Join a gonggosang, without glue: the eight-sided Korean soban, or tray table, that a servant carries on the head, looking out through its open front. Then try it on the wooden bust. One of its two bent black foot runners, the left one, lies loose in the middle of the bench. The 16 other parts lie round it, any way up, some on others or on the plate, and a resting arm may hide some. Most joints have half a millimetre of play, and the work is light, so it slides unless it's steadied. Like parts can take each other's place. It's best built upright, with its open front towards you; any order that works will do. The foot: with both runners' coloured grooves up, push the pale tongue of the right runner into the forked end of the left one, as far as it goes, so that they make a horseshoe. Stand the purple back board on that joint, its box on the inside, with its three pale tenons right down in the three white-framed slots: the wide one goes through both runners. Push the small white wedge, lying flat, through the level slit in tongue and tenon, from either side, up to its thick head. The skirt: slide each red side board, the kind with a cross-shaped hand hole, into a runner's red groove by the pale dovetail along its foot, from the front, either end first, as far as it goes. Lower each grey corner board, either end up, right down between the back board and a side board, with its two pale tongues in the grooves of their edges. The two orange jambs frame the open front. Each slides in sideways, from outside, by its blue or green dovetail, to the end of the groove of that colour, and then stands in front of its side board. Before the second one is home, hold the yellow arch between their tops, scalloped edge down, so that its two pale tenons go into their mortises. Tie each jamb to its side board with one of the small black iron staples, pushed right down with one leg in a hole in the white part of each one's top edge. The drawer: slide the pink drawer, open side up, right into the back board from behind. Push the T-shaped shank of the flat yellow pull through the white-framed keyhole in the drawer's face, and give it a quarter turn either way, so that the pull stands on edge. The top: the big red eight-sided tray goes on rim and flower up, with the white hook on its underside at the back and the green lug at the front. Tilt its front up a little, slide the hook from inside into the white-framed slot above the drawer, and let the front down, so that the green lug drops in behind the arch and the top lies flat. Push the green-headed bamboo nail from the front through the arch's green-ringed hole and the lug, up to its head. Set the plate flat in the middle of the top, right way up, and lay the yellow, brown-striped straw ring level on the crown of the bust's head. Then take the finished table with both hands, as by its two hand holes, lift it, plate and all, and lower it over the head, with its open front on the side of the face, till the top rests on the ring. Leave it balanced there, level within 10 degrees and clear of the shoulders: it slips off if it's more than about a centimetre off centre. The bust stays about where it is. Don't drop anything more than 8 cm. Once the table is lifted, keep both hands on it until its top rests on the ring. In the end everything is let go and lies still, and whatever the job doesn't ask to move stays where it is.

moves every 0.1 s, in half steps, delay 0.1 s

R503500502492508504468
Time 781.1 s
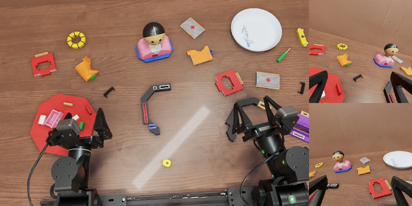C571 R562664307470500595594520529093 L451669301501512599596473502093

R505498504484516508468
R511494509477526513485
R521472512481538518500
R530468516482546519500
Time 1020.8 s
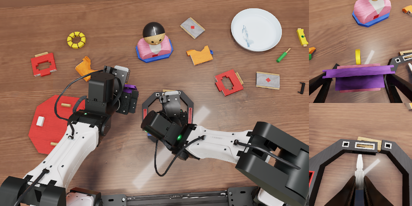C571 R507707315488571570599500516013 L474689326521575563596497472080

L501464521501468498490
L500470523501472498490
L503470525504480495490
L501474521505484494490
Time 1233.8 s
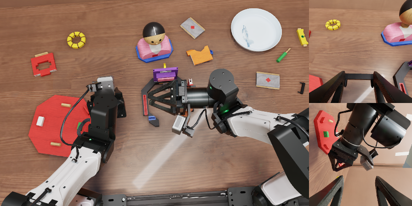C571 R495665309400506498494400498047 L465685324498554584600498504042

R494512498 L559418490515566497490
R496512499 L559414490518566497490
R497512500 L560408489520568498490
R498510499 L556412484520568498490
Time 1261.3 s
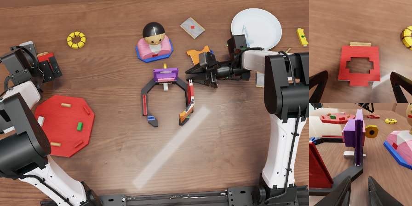C571 R524705346404528493491494599026 L400700354480571568596499529092

R487456500499500507500
R482458496501498506500
R482460496501496506500
R489462501502498507500
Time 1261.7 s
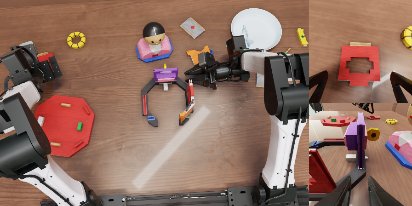C571 R523704344404527492491498600026 L400700354480571568596499529092

R493464505503500505500
R495464506503500505500
R497464508503500505500
R497464508503500505500
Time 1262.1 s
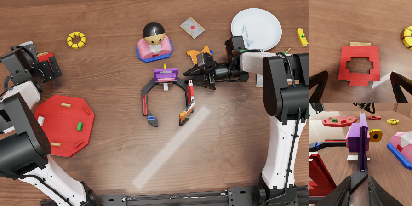C571 R522704344404527491491498600026 L400700354480571568596499529092

R497468508503500505500
R497476508
R496486505
R498492503
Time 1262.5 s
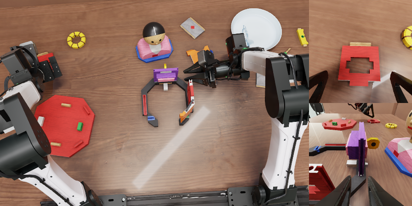C571 R522701344404526492491496600026 L400700354480571568596499529092

R499494504
R499496504
R501496506
R499496504
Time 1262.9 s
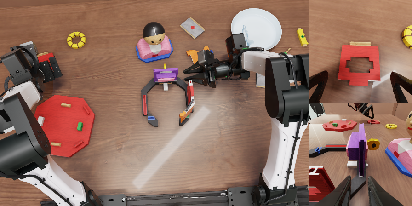C571 R522700344404525492491497600026 L400700354480571568596499529092

R499498504
hold
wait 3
L494512513
L490522525
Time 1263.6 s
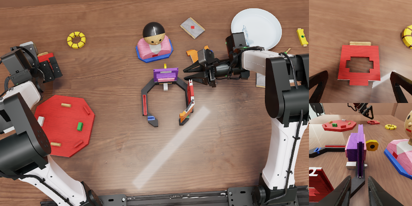C571 R522700345403525492491497600026 L400700354480571568596499529092

L492520527
L486500537
L484482546509502505500
L485480544509502505500
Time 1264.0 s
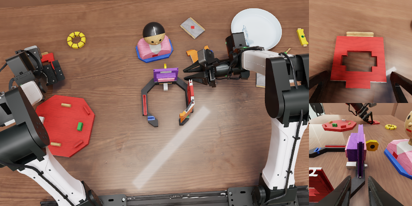C571 R522700345403525492491497600026 L400708355481574565596498529092

L489486540508502503500
L490486535508500503500
L490486535508500503500
L491488531506500502500
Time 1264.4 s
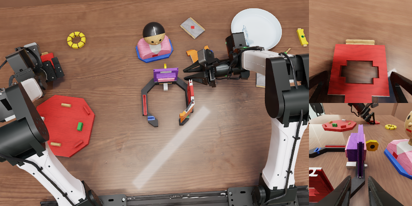C571 R522700345403525492491497600026 L399709358481573566596498529092

L491492531
L492496529
L493496525
L494496518
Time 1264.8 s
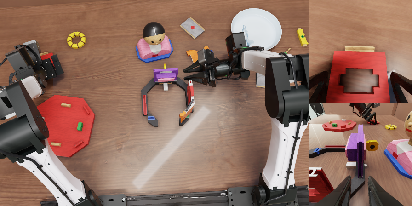C571 R522700345403525492491497600026 L398709361481571567596498529092

L496496515
L496496512
L496496512
L496496512
L497496510
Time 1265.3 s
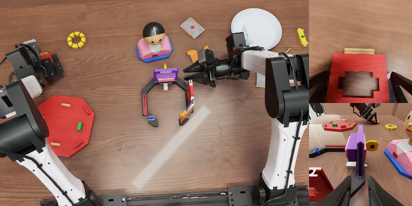C571 R522700345403525492491497600026 L398709362481571568596498529092

L498496506
L498496503
L497496500
L497496500
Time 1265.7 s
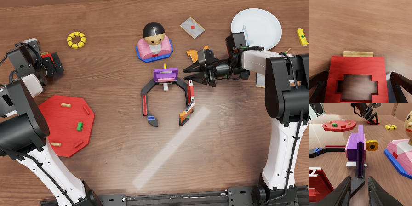C571 R522700345403525492491497600026 L398709363481571568596498529092

L499496502
L499496502
hold
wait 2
L499498502502500501460
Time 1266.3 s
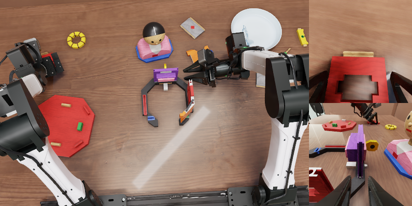C571 R522700345403525492491497600026 L398709363481571568596498529092

L500498500502500501460
L500498500502500501460
L500498500500500500460
L500498500500500500460
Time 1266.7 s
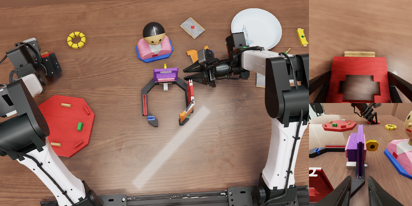C571 R522700345403525492491497600026 L397708363480571568596499529080

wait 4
L500476500502500501490
L500452500
L501436498
L499418502506500502490
L503410502505496497490
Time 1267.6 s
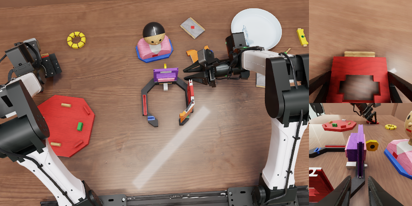C571 R522700345404525492491497600026 L398708361482574565596498529080

L510410500503490490490
L522410492498482480490
L531412484494474475490
L541414477494470472490
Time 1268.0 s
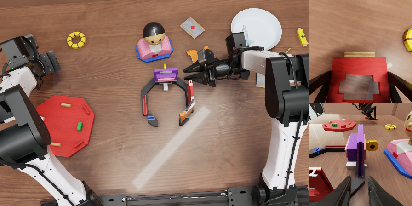C571 R522700345404525492491497600026 L401702359485579559594494532080

L548416475495468471490
L556424471496468469490
L561432472496470469490
L549440480500476474490
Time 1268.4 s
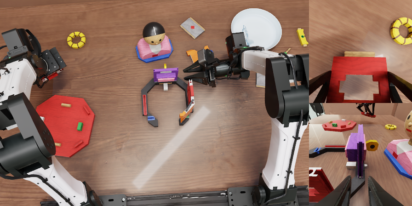C571 R522700345404525492491497600026 L411694351493589545586483547080

L548454475499478476490
L553468463494478475490
L558476456491480475490
L567480451490478474490
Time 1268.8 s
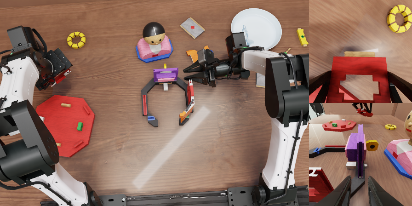C571 R522700345404525492491497600026 L418691346499592538578477558080

L574486442487478472490
L576486440487478472490
L574486442487476472490
L576486440486474469490
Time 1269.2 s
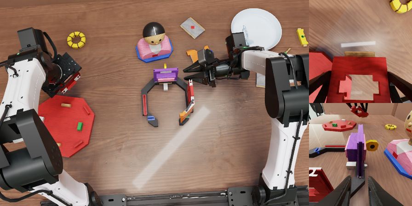C571 R522700345404525492491497600026 L428689339507595530570474566080

L577488439485474470490
L580492438485474470490
L581494437484474469490
L576494440485476470490
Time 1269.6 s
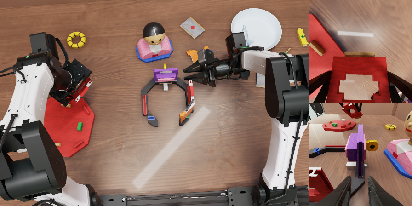C571 R522700345404525492491497600026 L439689331516596523559472576080

L576496440484474469490
L580498438484474469490
L574500439482476471490
L577502441482474468490
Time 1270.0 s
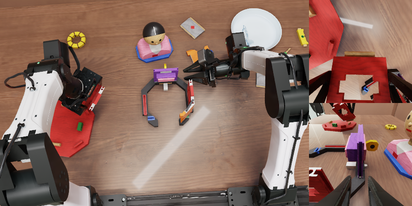C571 R522700345404525492491497600026 L449689324526595517548472583080

L582502442483472466490
L571502449485476470490
L570502451484474469490
L573506450482472468490
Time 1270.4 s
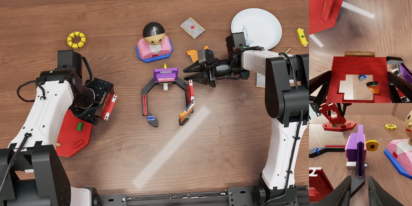C571 R522700345404525492491497600026 L459690317536593512537474589080

L564506451482476471490
L568508449481474467490
L571510449477472464490
L559506455481478469490
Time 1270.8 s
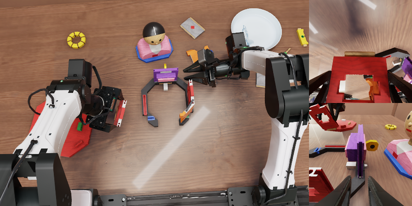C571 R522700345404525492491497600026 L468693310547588509523478595080

L558508456478476467490
L561512459477474464490
L564524451468472460490
L558528449464472461490
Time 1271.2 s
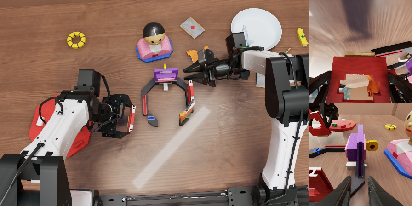C571 R522700345404525492491497600026 L476697306558581508511483598080

L544522458466476468490
L535522462470480471490
L529520470473480473490
L522510482481486479490
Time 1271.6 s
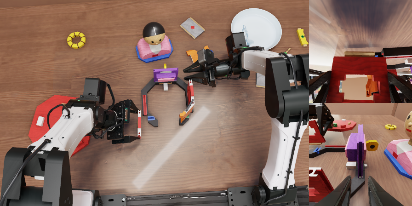C571 R522700345404525492491497600026 L482701303567574507498492600080

L516502490486492486490
L511496499495496491490
L509494505499498492490
L508492509501498493490
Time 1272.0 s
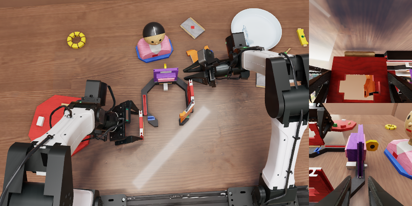C571 R522700345404525492491497600026 L483702303570571507494497600080

L507490513502498494490
L506486518504500495490
L506486518504500495490
L507490511
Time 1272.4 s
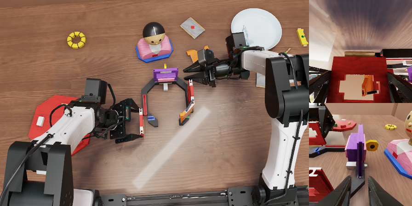C571 R522700345404525492491497600026 L483701305570571508494495600080

L506494502
L504496501
L504496501
L504496501
L504494501
L504494501
L503496502
